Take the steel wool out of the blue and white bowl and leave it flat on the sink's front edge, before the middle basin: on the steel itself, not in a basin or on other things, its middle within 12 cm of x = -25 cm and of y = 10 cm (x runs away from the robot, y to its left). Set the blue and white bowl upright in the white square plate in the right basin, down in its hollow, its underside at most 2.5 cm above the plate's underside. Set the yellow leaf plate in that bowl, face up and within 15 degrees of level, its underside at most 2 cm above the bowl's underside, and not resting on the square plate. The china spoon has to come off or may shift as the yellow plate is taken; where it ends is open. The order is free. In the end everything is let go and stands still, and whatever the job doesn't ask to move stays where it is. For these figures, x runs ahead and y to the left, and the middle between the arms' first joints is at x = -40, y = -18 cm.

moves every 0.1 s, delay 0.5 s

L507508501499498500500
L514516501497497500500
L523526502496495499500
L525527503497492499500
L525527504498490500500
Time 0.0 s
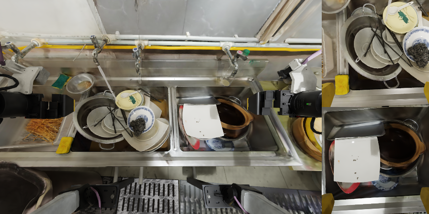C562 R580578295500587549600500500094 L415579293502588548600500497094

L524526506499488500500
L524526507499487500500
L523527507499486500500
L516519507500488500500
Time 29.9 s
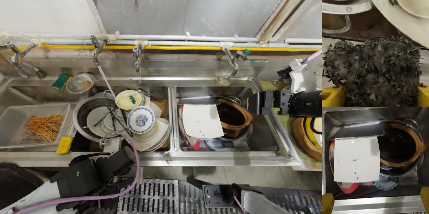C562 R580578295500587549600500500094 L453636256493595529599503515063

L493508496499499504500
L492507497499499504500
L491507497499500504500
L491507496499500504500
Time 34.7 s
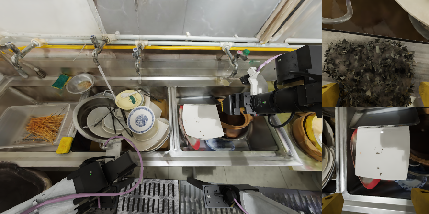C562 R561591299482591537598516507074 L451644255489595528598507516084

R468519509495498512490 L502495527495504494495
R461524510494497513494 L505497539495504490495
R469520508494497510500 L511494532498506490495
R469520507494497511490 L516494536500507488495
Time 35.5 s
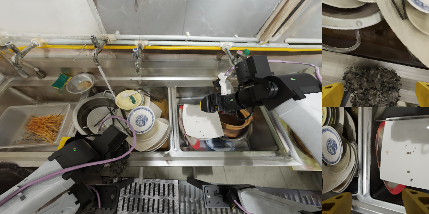C562 R543604304464590525593534510055 L448635267494598520598502521075

R466519507494497512490 L516496541501505486495
R460523508493496513494 L515498550500504485495
R468520505493497511500 L513498540501504488495
R468520505493497512489 L513501536501504488495
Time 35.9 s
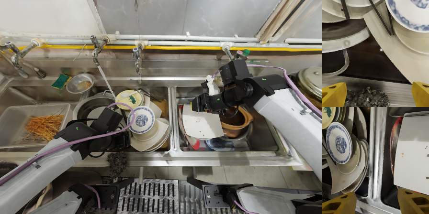C562 R536609306457588520590542511045 L450636276502599516598495520069

R466520505493496513489 L513504535501504488495
R460524507492495515494 L513509541500503487495
R469520503493496512500 L511505532501502490495
R469519504495497510500 L512511529502503490495
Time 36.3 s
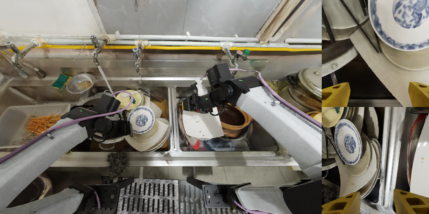C562 R525617309447584513585552511036 L452637289514598512597484519061

R468518505497498509500 L512516529502503489495
R468521504497498507500 L511520530501502489495
R470526502496498505500 L509518527502501491495
R475525501497499504500 L509510522503502492495
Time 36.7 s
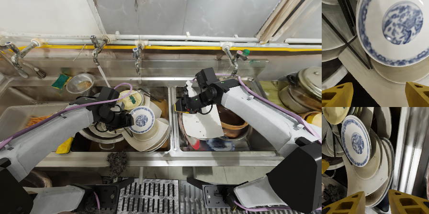C562 R516625311439579505579560510025 L454641298524597508595475519054

R479523501498500503500 L510505520504502493495
R482521500498500503500 L508504519504501494495
R485517499498500502500 L506503516503501495495
R488515499 L505500513503501496495
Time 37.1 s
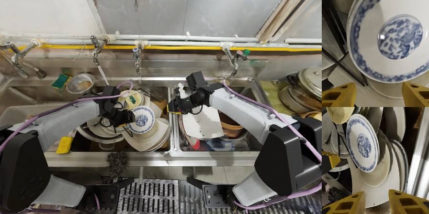C562 R508631313434575502575565510025 L456648304531595505593469519047

R490514498 L505498511503501497495
R492514498 L505497510503501497495
R492515497 L504497509503501497495
R493516496 L504497509502501497495
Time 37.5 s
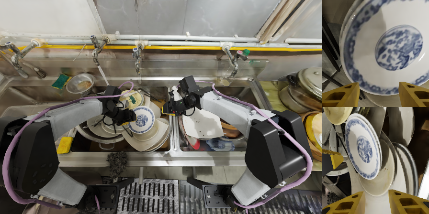C562 R502637314433574501574567510025 L457652307535593505592464518040

R493516496 L504497509502500498495
R494514496 L503498507502500498495
R496512497 L502499504501500499495
R498510496 L501499501500500499495
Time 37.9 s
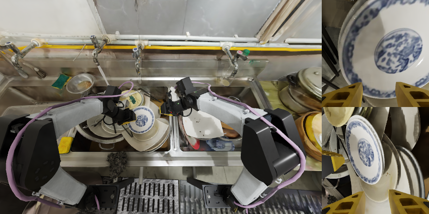C562 R499639315432573502573567510025 L457652308537593505591463518033

R499509496 L500500500500500500495
R499509496 L500500500500500500495
R499509496 L500500500500500500495
R499508496 L500500500500500500495
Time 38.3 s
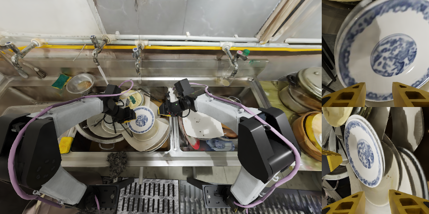C562 R497641315432573502573568510025 L458652310538592507591461517027

R500506497 L500500500500500500495
R500502498 L500500500500500500495
L499500500500500500495
L500500500500500500495
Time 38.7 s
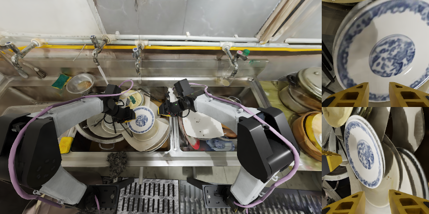C562 R497641315432573502573568510025 L458652310539592507590461517020

L500500500500500500495
L500500500500500500495
L500500500500500500495
hold
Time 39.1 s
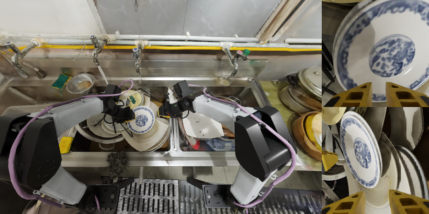C562 R497643314432574500573567509025 L458652310539592507590461517013

hold
hold
L502511501
L504522503500500500507
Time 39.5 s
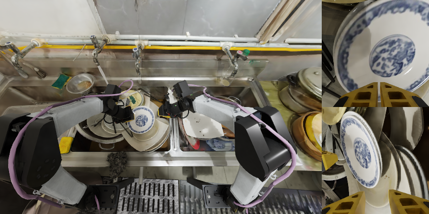C562 R497643314432574500573567509025 L458652310539592507590461517001

L505530503
L506533501
L506529499
L506525499
L506516498
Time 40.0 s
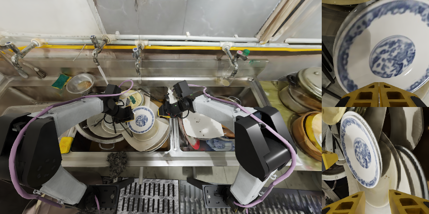C562 R497643314432574500573567509025 L458653311539592507590461517000

L505509497
L505508496
L508508496
L511508497
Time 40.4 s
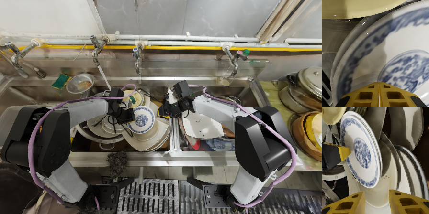C562 R497643314432574500573567509025 L459661312539592507590461517000

L513508497
L512508499
L512507500
L509507500
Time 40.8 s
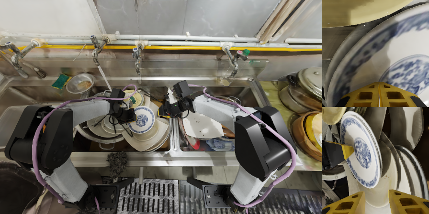C562 R497643314432574500573567509025 L460663313540591508590459516000

L509507500
L509507500499499503500
L508507500499499503500
L506508499
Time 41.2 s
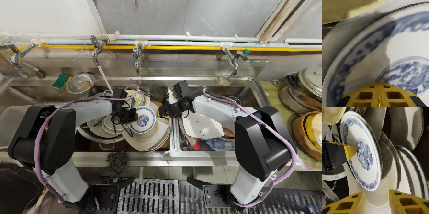C562 R497643314432574500573567509025 L463662314541591508590459516000

L503508498
L502508497
L502508497
L502508497
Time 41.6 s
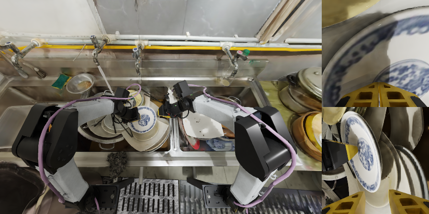C562 R497643314432574500573567509025 L465662315540591508590459516000

L501508497
L501508497
L501508497
L501507497
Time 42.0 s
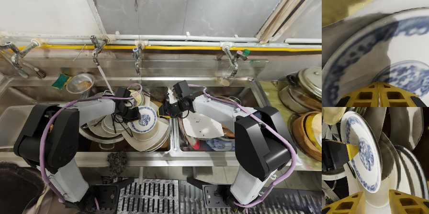C562 R497643314432574500573567509025 L466662315540591508590459516000

L502508497
L502508497
L502507497
L502507497
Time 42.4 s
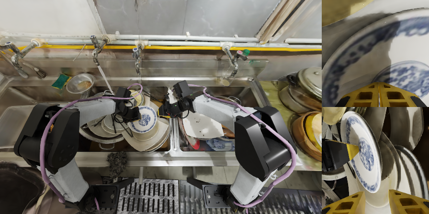C562 R497643314432574500573567509025 L466662315540591508590460517000

R494508500501500502500 L501508497
R489515501502500503500 L501507497
R487518501502499503500 L501507497
R486518502502499503495 L501508497
R487516503501500502495 L501508497
R489513504 L501508497
R491510504 L501507497
R492510504 L501508497
R492509504 L501508497
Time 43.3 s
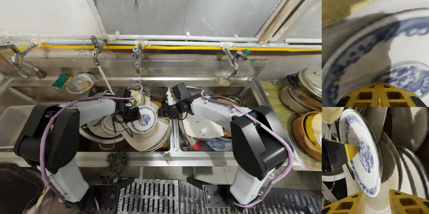C562 R495646313431573501572568510025 L466662315539592508590460517000

R492509504 L501508497
R491510504 L501508497
R493508505 L501507497
R495506505 L501507497
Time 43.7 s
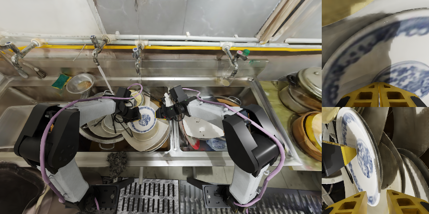C562 R492650313430572500571569510021 L466662315539592508590460517000

R496503506 L501508497
R497502506 L501508497
R497503506 L501508497
R498503506 L501507497
